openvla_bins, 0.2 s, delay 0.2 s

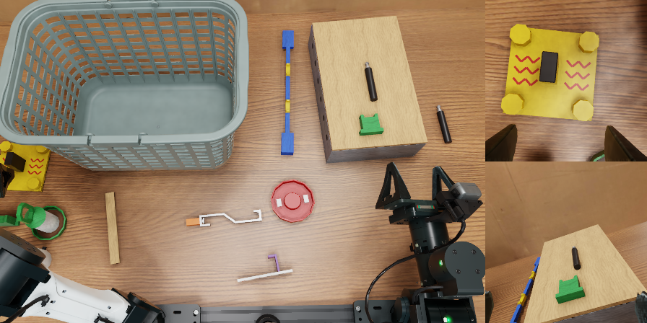R 302 17 718, -5 -93 36, 95 6 30, 94. L -504 27 840, 6 -15 99, 100 -4 -7, 57. Camera 895, -4 -34 -94

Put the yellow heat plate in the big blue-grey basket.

128 128 128 128 128 128 255 129 128 131 128 129 127 151
